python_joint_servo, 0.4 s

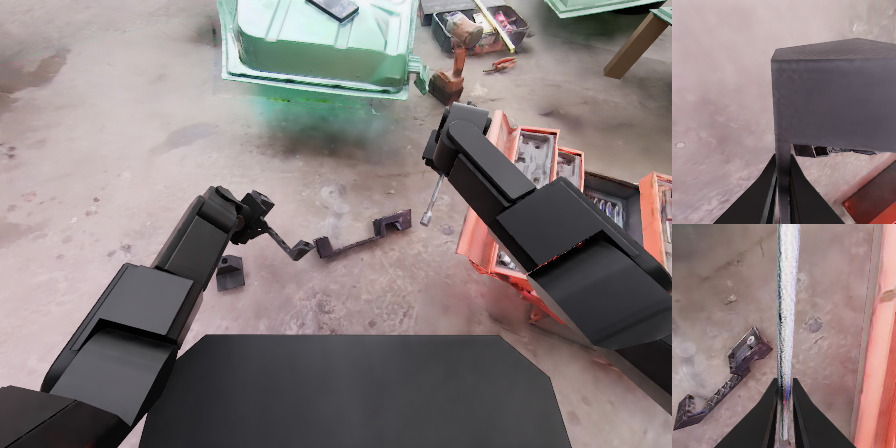R joints -37 13 38 -65 -26 -52 79, 646 -212 243, 21 -15 -97, -42 -91 5, 11. L joints 20 -14 -17 65 63 39 -56, 568 199 124, 24 -37 -90, 61 -67 43, 8. Torso joints 328. Base. Camera 219 27 758, 49 0 -87, 0 -100 0
right.servo_j([-0.652, 0.225, 0.666, -1.135, -0.455, -0.899, 1.386])
right.gripper.move(0.011)
left.servo_j([0.345, -0.238, -0.304, 1.127, 1.094, 0.680, -0.978])
left.gripper.move(0.008)
torso.move(0.328)
base.move(0.000, 0.000, 0.000)

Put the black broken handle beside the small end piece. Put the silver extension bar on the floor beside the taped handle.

right.servo_j([-0.544, 0.176, 0.657, -1.054, -0.580, -0.919, 1.214])
right.gripper.move(0.000)
left.servo_j([0.400, -0.237, -0.186, 0.830, 1.152, 0.514, -0.822])
left.gripper.move(0.000)
